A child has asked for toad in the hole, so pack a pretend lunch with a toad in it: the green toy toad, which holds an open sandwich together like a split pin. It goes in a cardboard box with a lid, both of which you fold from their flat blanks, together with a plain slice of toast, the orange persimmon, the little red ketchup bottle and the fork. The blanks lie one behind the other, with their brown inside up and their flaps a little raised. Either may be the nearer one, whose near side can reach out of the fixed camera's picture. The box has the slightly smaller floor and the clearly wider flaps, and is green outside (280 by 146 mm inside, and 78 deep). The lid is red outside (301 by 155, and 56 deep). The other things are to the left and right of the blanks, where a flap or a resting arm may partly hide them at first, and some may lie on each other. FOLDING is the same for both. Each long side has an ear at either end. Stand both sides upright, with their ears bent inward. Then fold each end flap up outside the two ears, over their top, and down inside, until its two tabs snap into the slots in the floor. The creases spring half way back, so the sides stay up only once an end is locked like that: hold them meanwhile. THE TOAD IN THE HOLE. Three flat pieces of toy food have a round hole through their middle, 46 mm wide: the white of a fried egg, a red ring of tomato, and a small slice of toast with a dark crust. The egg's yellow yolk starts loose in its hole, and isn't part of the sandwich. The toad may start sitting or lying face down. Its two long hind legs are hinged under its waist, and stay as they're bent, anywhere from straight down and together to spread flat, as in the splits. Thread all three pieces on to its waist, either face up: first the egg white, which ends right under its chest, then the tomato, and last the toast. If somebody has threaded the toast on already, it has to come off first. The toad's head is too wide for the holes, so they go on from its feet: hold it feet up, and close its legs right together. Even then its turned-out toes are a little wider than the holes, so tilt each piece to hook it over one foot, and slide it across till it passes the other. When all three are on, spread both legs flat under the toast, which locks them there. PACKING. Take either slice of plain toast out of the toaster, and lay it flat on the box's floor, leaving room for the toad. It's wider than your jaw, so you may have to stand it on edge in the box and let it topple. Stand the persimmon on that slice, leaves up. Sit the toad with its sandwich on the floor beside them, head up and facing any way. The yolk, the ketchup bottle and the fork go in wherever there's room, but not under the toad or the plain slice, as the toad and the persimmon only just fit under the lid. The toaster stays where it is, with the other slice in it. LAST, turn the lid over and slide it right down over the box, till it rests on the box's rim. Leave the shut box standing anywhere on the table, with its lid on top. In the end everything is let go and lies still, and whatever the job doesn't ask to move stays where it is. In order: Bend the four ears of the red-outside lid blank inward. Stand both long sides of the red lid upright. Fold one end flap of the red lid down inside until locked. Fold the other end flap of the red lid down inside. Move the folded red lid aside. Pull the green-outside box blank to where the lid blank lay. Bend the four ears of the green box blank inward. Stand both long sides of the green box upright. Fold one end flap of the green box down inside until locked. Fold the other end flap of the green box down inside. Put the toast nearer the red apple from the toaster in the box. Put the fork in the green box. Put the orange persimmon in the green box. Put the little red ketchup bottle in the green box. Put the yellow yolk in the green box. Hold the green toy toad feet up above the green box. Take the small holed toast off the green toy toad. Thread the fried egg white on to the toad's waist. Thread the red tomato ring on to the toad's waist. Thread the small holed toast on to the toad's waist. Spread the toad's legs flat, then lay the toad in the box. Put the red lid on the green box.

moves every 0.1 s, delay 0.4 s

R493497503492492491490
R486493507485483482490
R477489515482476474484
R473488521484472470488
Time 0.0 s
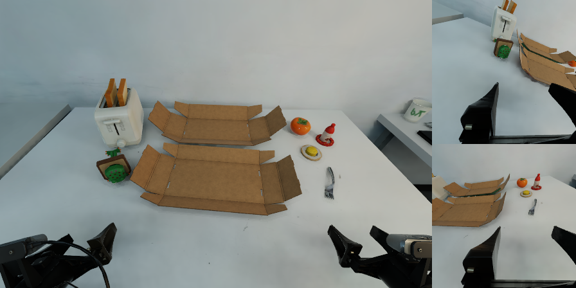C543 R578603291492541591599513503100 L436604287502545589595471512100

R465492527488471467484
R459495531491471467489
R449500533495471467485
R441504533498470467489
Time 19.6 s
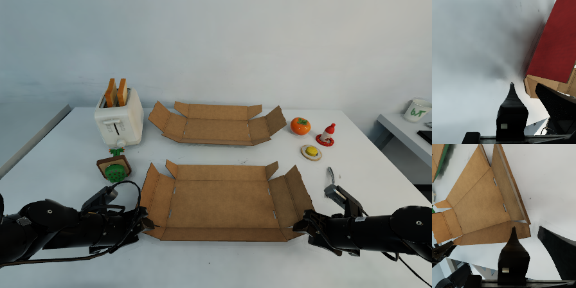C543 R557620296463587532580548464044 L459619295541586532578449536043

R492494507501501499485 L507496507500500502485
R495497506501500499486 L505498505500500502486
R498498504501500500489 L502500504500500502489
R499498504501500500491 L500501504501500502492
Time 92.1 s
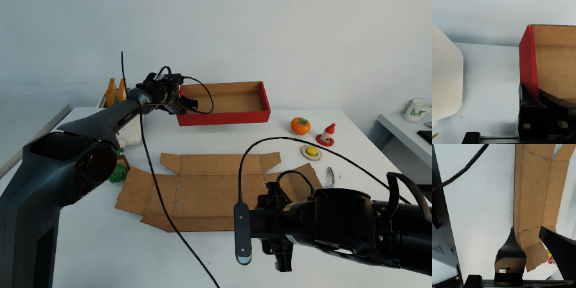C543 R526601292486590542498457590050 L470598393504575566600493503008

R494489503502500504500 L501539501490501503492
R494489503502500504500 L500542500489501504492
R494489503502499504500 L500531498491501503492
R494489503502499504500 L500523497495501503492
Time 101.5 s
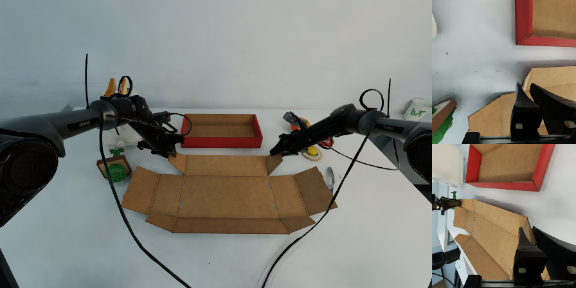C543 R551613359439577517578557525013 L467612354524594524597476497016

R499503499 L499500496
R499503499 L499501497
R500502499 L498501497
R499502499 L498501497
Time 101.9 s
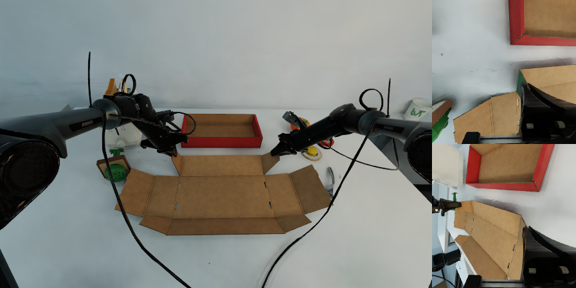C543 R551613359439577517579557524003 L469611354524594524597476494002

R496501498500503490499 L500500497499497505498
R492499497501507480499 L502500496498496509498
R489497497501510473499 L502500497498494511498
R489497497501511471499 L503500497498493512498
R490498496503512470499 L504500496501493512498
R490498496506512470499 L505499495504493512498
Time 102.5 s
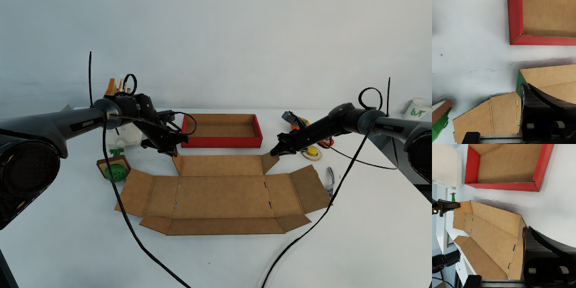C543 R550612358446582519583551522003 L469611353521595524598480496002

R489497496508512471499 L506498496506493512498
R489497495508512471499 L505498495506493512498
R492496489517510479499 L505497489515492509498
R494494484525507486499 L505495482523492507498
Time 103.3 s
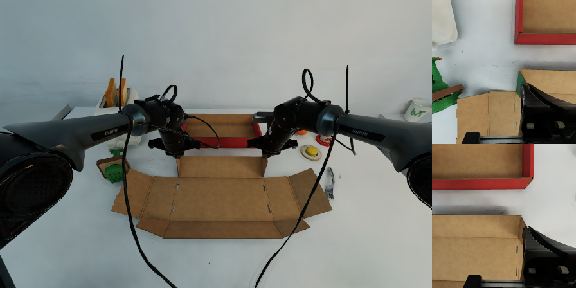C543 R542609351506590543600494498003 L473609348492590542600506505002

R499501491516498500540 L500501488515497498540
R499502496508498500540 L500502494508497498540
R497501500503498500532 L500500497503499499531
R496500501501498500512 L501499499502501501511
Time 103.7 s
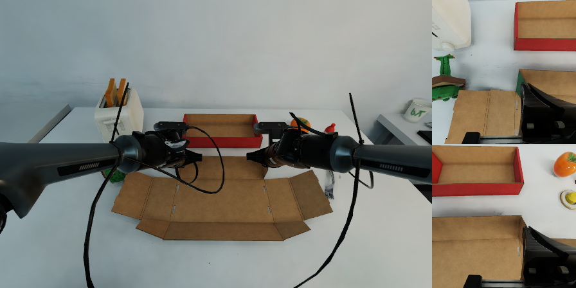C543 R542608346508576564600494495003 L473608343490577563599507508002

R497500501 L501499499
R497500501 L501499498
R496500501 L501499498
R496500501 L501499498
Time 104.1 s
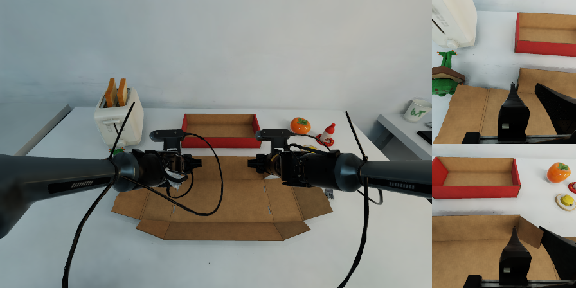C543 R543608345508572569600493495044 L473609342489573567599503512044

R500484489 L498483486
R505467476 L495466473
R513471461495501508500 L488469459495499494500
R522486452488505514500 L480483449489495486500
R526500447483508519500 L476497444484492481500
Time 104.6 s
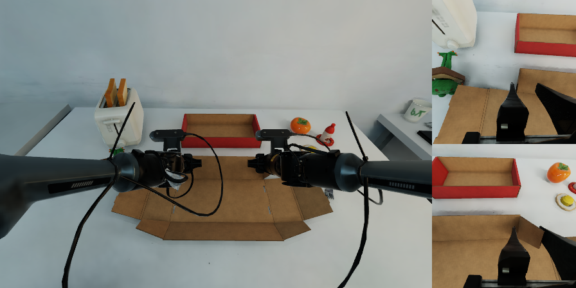C543 R543607344508572569600494496044 L473608341490573568599503512044

R527504446481509521500 L475501443483492479500
R525503446481509521500 L477501444483492478500
R524502446481508522500 L479500444484493478500
R524503446481508522500 L480500444484493478500
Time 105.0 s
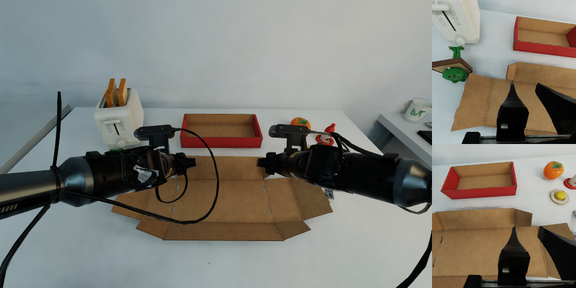C543 R549598329498579561599510491044 L468599325499580560598488518044

R523502445481507522500 L479501442483493478500
R521502445481507522500 L480502441482494478500
R519501444481506523500 L482502441482495477500
R510501462487504516500 L491502458487498484500
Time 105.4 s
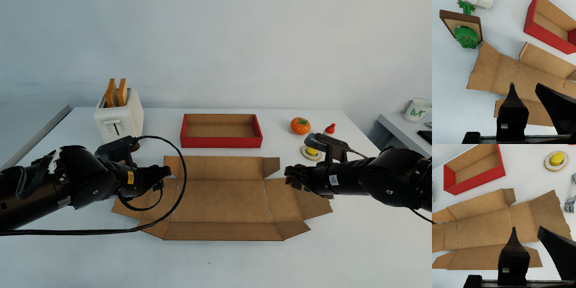C543 R557598314484586548593529478044 L461597310514586549590468529044

R501501479493500510500 L500502475493501492500
R498501492497499504500 L503503488497502497500
R499502497 L501503493
R499502498 L501504494
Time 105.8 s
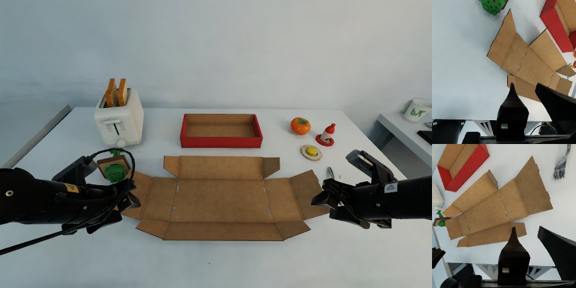C543 R565597298468589534582544464044 L453596294532587536577454544044

R500502498 L501504494
R499502498 L501504494
R499502498 L501504494
R499502498 L501503494
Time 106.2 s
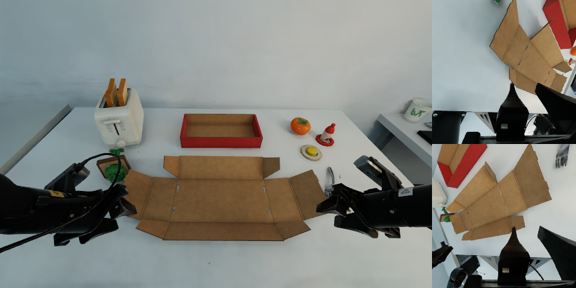C543 R564597297466588532582545464044 L454596293535587535576452544044

R499502498 L500504494
R499502498 L500504495
R500502498 L501504494
R500502498 L501503494
L501503495
L500504495
L500504495
L500503494
R498519493501500503500 L497522494499506499500
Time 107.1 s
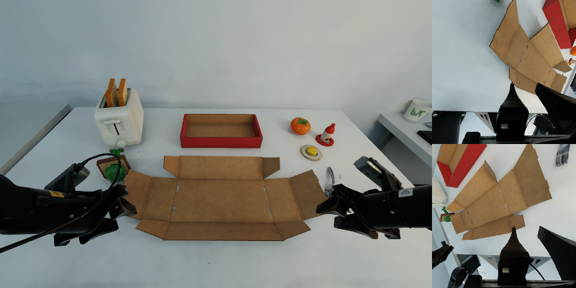C543 R564598296464588531581545463044 L454597292535587535576452543044

R495538486502500505500 L493541493500510498500
R491541493502501504500 L499545497500509498500
R490533506504501501500 L507538503501506499500
R489524515504501499500 L512530507
R488523516503501499500 L513528508
R491518512 L511523505
R494513510 L508518502
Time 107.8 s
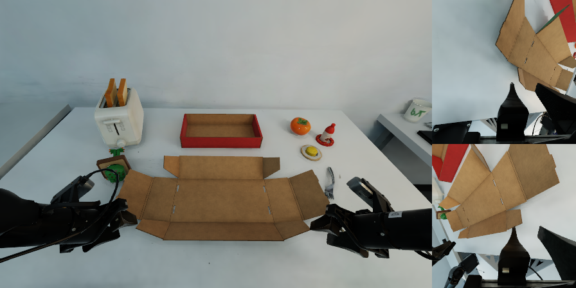C543 R562609292461586531579549463044 L453607292539586534578450537044

R494503510502501499496 L508508501498501500495
R492496510 L510500502498501500495
R490492511501501499485 L513495503498501500485
R489488513501501499485 L514492506498500501486
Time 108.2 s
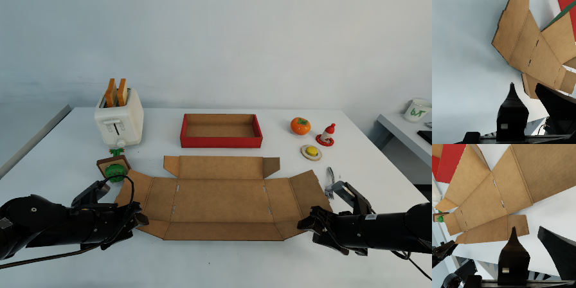C543 R558616295461586532579550463044 L457615295539585534578450537043

R489490513501501499485 L512494505499501502485
R490491511501501499485 L511496503499501502485
R493494509502500499486 L507499501499501501486
R497496508502500499489 L504501499499501501489
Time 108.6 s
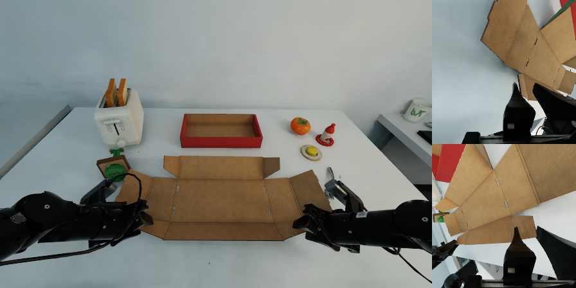C543 R555614297460586532579550463029 L461613297540585533578449537027

R499498507502500499491 L501502499499501501492
R499498507502500499494 L500502499499502501495
R500498507 L499503498
R501499505 L499504497499502502500
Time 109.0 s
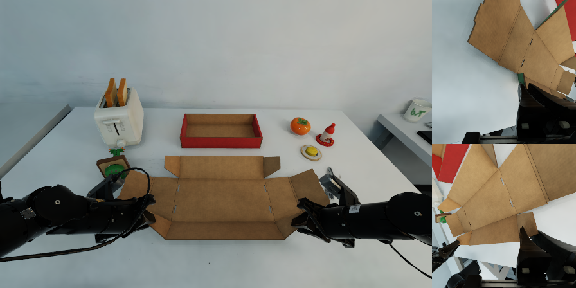C543 R552613298461587531579549462008 L463611298540586533577449538005

R501499505 L499504497499502502500
R501499505 L499504498
R497497507502494490499 L503502499499507510498
R493495508502488482499 L507500500499513518498
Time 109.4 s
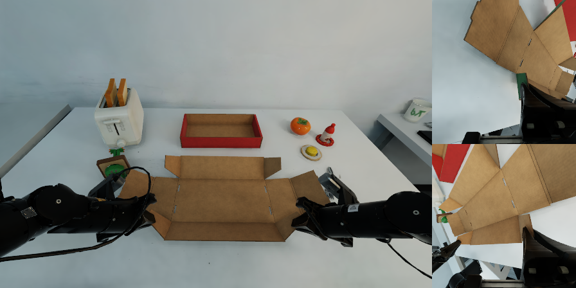C543 R552612298460586531578550462003 L464611298540585533577449538002

R490494509502484476499 L509498501499517524498
R489494509502483474499 L510499500498518526498
R488495507501482474499 L510500498498517527498
R487496506502482474499 L510501497498517527498
R486496506502482474499 L510502497498517527498
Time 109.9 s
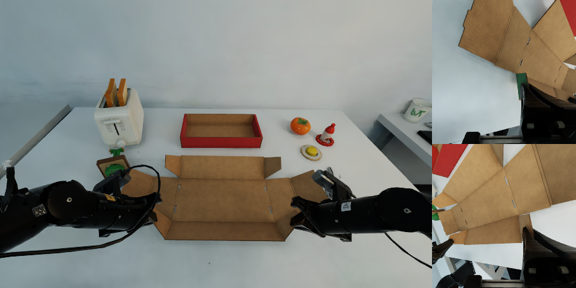C543 R549611300473592527590534474003 L466610300529591530589463527002

R485497505502482474499 L509503497498517527498
R491497509502487481499 L511503500498513521498
R497498512502492488499 L512503504498508515498
R499498511502496495540 L508504503499504508540
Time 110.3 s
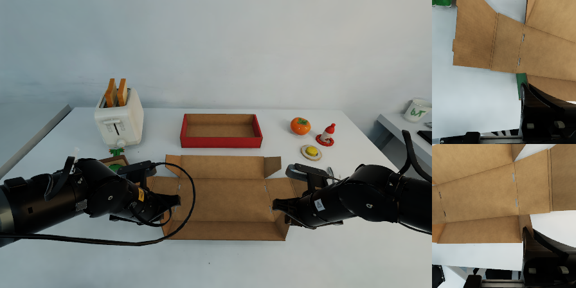C543 R546610300493597524599510491003 L470609300511596526599486510002

R498498509503497498540 L503504500499501505540
R497498507502498499532 L500503498499500503532
R498498506502499500512 L498502499499500502511
R497498506 L498501500
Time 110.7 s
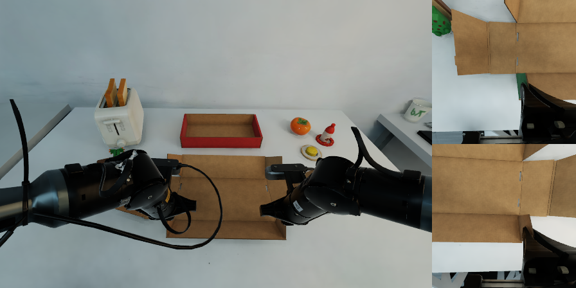C543 R544610301506597523600493503023 L475609301497597524600504498023

R498498505 L498501500
R498498505 L497501499
R498498505 L497501499
R502477501 L493481495
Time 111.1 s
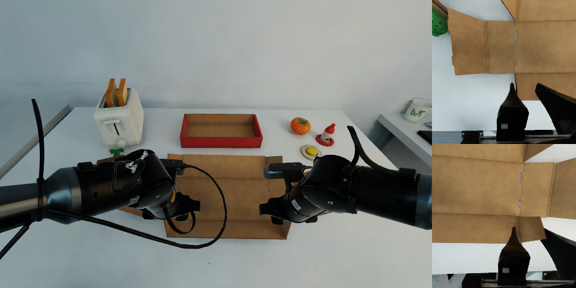C543 R544610302507597523600492504044 L476609301497597524600504498044

R506457496 L489460490
R525466508503500508500 L470469504501499494500
R543487521503501516500 L453489518502498486500
R553506532504501522500 L443509531504498479500
R553512537506501525500 L443516534505500477500
R552511540508500526500 L445516536506501476500
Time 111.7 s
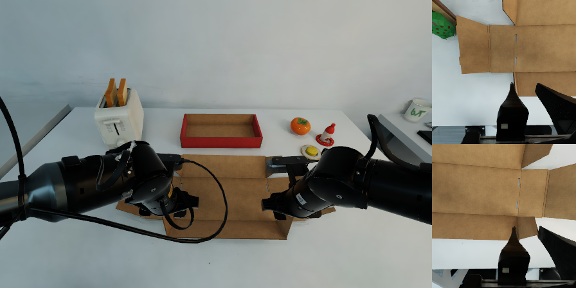C543 R547602302505597525600494503044 L473601301498597524600502498044

R552510542509501526500 L446515536506501475500
R553512542509501526500 L447517536506500475500
R554512541508501526500 L448517535505500474500
R534505528506499518500 L468510523504502482500
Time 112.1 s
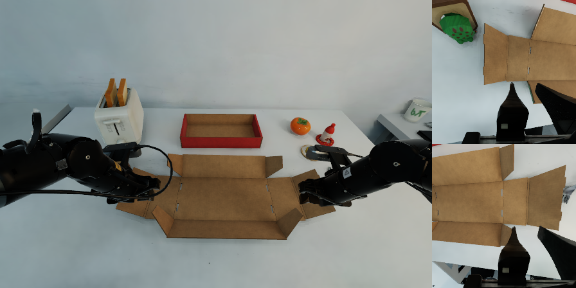C543 R568605314477593527597524498044 L450605313525593529596473504044

R514500514504498510500 L488503510502503490500
R500497505502498504500 L502500500500504496500
R497497502 L506500497499503497500
R499498502 L505501496499502498500
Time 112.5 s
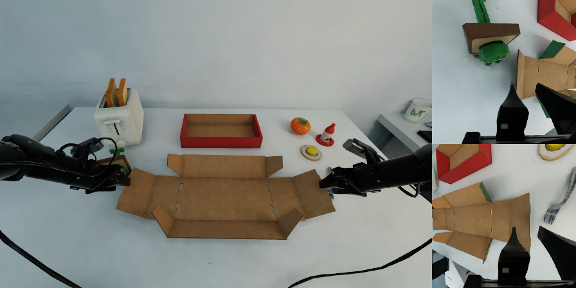C543 R585609326457583535589546498044 L432610324543583536588452504044

R499499502 L505501496498502498500
R499499502 L505502496498502498500
R499499502 L505502496498502498500
R499499502 L505502496498502498500
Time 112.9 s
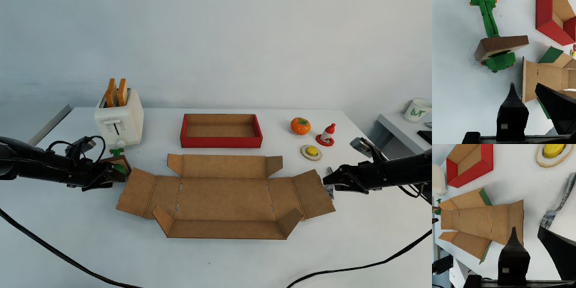C543 R585609326455582535588548499044 L433609325545582536587451503044

R499499502 L505502496498502498500
R499499501 L505501496498502498500
L504501497
L503501498
L502501499
L501500499
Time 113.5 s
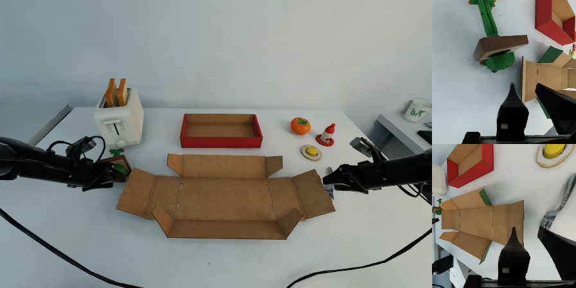C543 R585609326455582535587549500044 L433610325546582535587450503044

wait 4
R495505497 L507507500
R490511494500501500500 L512514501
R486518494 L514520500
R486521497 L514524500
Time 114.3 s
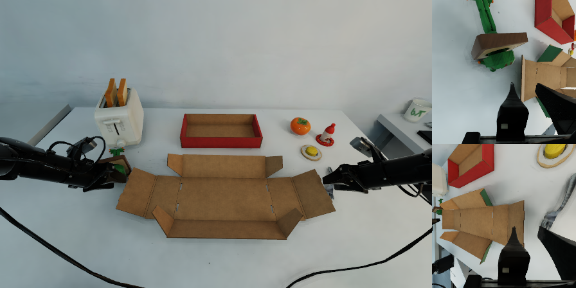C543 R584609326454582535587549500044 L434610324547581534586449502044

R489517500 L511520500
R493514501 L508515500
R496510500 L504509499
R498507499 L502505499
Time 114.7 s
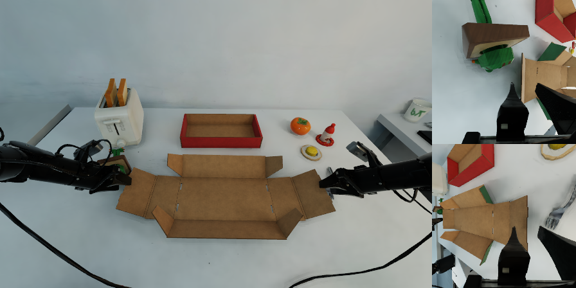C543 R581613325454581535587550499044 L438615324548581534586449502044

R498505498500501498492 L501504498500500501492
R498504498499501499492 L501503498500500501492
R499504498499500499485 L501503498500500501485
R499503499500500499485 L501503498500500501485
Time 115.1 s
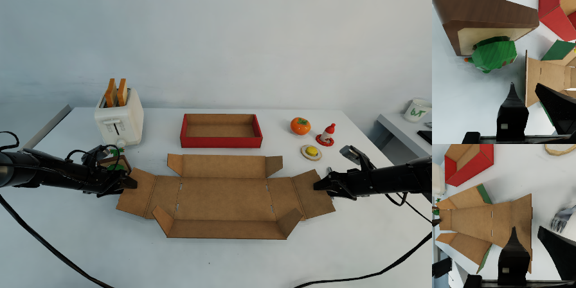C543 R580615325454581536587550499044 L439617325547581534586449502044

R499503499500500499485 L501503498500500501485
R499503499500500499485 L500503499500500501485
R499503498499500499487 L500503499500500500488
R499503498499500499490 L500503499500500500491
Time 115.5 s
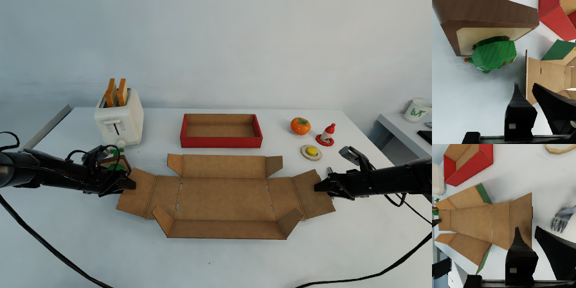C543 R580616325454581536587549499026 L439617325547581534586449502024

R499503498499500499493 L500503498500500501493
R500503499500500498494 L499503499500500502494
R503504499500501497500 L497504498500501503495
R506505499501500496500 L495505498500501504500
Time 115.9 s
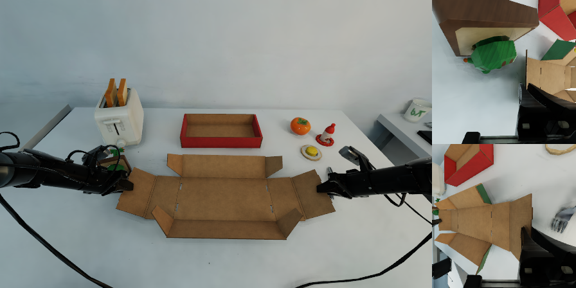C543 R579615325454581536587550499007 L440617325548581534585448502007

R506505499501500496500 L494506498500501504500
R506505499501500496500 L494506498501501505514
R499499500500500487498 L501499498501501513496
R491492500500500479498 L509492498501501521494
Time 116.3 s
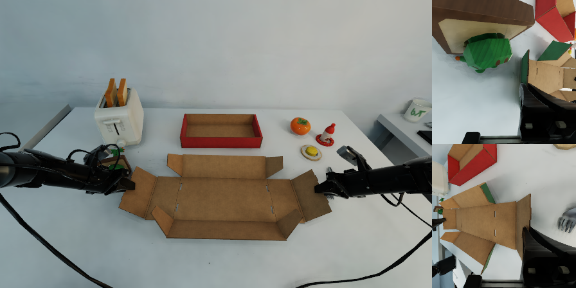C543 R577615325451580535585552499003 L441616325551579534584445503005

R486487500501501472499 L517484498500500525495
R484485500501500471499 L516485498501501530500
R483482501501501472499 L515483498501499529500
R481480502502501473499 L516480499501498528500
